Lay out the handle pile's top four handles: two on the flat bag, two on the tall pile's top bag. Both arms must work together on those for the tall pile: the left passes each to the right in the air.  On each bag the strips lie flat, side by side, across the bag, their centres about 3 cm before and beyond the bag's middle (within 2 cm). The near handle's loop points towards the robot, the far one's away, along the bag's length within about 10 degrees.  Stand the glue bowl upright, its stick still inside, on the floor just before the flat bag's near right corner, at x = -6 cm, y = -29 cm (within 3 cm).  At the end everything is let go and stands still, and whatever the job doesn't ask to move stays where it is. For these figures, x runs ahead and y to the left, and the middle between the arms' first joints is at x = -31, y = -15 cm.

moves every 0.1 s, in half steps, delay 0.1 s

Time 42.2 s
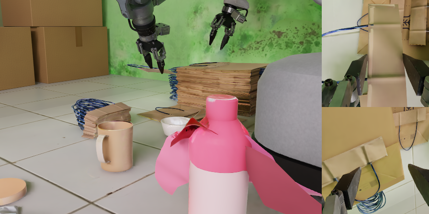C513 R554522594465593493431469435065e660419572 L501537537519583552572524435047e476432418

R476496441529426508500 L601454561496512505490
R472498435529426508500 L585466547496510505490
R472498437530428506500e470458513 L571472540497508503490
R470498434530426506500e459446515 L544484524497506503490
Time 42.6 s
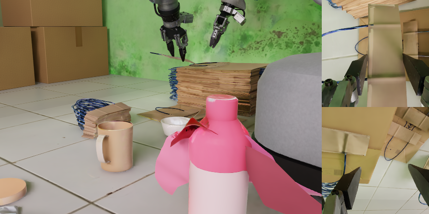C513 R548521584463593496478486404065e656411575 L518529548518586548567525430047e477434431

R475500440530426504500 L532488518
R480504442530428504500 L515496505
R476504441532428505500 L508500501
R479504446528434504500
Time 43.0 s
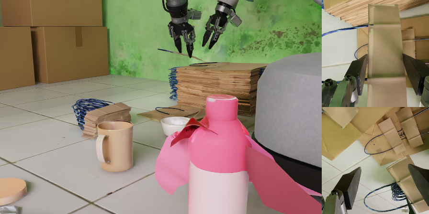C513 R542521573460592497531511406065e648403577 L523527551519587546565524428047e477434436

R482504449527440503500e450464503 Le494486511
R490504469519460500500e461470501 Le493482513
R497504478511474500500
R501502492506488500500
